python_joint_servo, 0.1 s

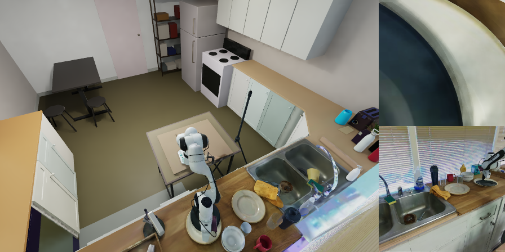R joints -26 30 7 -100 -9 148 -27, 689 -257 25, 24 -15 -96, 82 -50 28, 4. Camera 973 -524 1436, -64 34 -69, 47 88 0
arm.servo_j([-0.447, 0.531, 0.115, -1.738, -0.150, 2.578, -0.479])
arm.gripper.move(0.004)

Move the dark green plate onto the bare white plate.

arm.servo_j([-0.454, 0.530, 0.121, -1.741, -0.146, 2.569, -0.485])
arm.gripper.move(0.005)
